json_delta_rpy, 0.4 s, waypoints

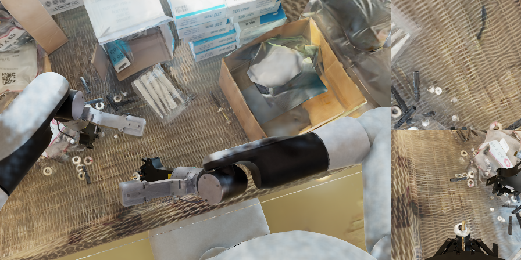R 299 141 102, 33 67 -67, 94 -18 28, 4. L 447 235 39, -2 -1 -100, -91 42 1, 10. Camera 183 36 932, 22 -6 -97, -26 -96 0

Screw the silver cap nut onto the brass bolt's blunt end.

{"right": {"position": {"x": -0.4, "y": 0.1, "z": -0.1}, "rotation": {"roll": 0.2, "pitch": 0.2, "yaw": 0.3}, "grip": 0.00}, "left": {"position": {"x": -43.9, "y": -8.8, "z": 40.0}, "rotation": {"roll": -6.9, "pitch": 12.1, "yaw": 26.0}, "grip": 0.00}}
